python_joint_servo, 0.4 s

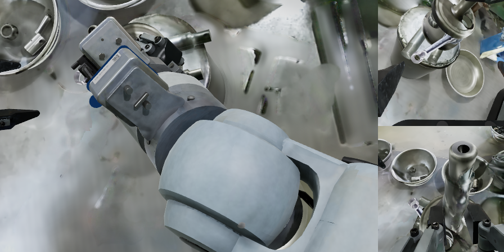R joints -20 39 -43 120 69 -34 25, 446 8 350, 53 54 -66, 71 -70 0, 21. L joints 39 -21 17 -107 -72 37 28, 398 123 344, 18 -76 -63, -67 -56 48, 101. Camera 300 -194 880, 9 21 -97, 2 -98 -21
right.servo_j([-0.348, 0.686, -0.753, 2.098, 1.210, -0.587, 0.431])
right.gripper.move(0.021)
left.servo_j([0.681, -0.362, 0.298, -1.863, -1.259, 0.647, 0.490])
left.gripper.move(0.101)

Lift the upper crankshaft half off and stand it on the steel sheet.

right.servo_j([-0.350, 0.686, -0.750, 2.101, 1.205, -0.580, 0.433])
right.gripper.move(0.000)
